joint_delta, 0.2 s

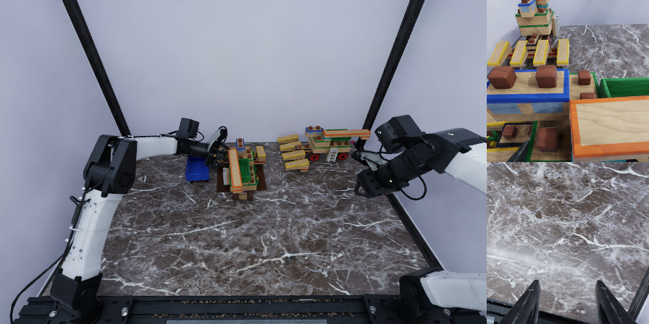R joints 19 64 64 -66 1 0, 240 -327 198, 39 11 -91, 28 -96 0, 43. L joints -23 138 108 -13 58 39, 490 62 119, 8 -93 -35, -100 -8 -2, 63. Camera -179 3 660, 76 1 -65, 0 -100 -1

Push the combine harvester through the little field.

R500500500500500500501 L507504502492522514459
